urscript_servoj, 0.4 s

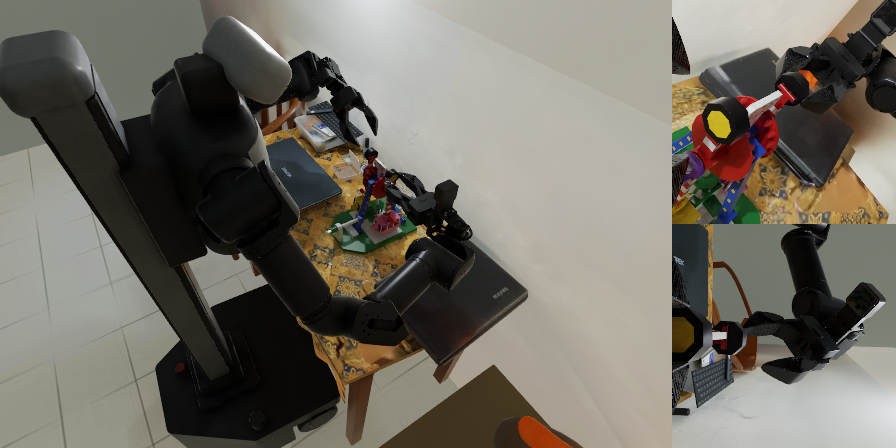R joints -27 -34 27 -84 -39 -1 75, 450 -47 245, -4 100 0, 100 4 2, 37. L joints -27 44 -16 -97 8 -17 -79, 459 124 264, 7 -86 -51, -74 30 -60, 55. Camera -62 -707 959, 30 60 -74, 89 -45 0
servoj([-0.4684, -0.5898, 0.4697, -1.4645, -0.6832, -0.0149, 1.3125]) # right
rq_move(153) # right
servoj([-0.4793, 0.7695, -0.2808, -1.6949, 0.1463, -0.3014, -1.3853]) # left
rq_move(104) # left

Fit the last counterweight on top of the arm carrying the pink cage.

servoj([-0.4701, -0.5852, 0.4726, -1.4657, -0.6804, -0.0126, 1.3081]) # right
rq_move(255) # right
rq_move(103) # left
